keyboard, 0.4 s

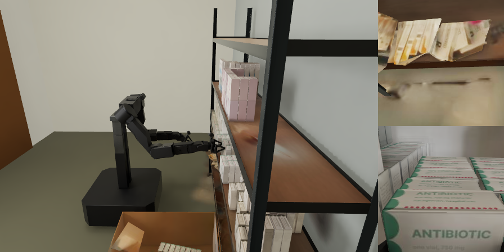R 245 759 1653, 100 3 5, 5 -1 -100, 76. L 22 992 2214, 83 55 9, 2 13 -99, 99. Base. Camera 854, 0 34 94, 100 0 0

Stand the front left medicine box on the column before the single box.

R> a15 r73 s2 e2 j1 x5
